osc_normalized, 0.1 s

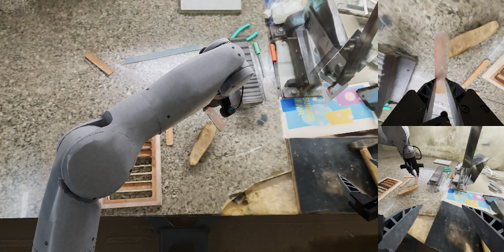R 248 -401 234, 76 28 -58, 36 -93 1, 82. L 481 -97 77, 12 7 -99, -54 84 0, 17. Camera 159 -37 787, 34 -1 -94, -3 -100 0

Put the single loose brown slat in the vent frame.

[0.000, 0.000, 0.000, 0.000, 0.000, 0.000, -0.99, -0.005, 0.006, 0.005, -0.002, -0.001, 0.005, 0.81]
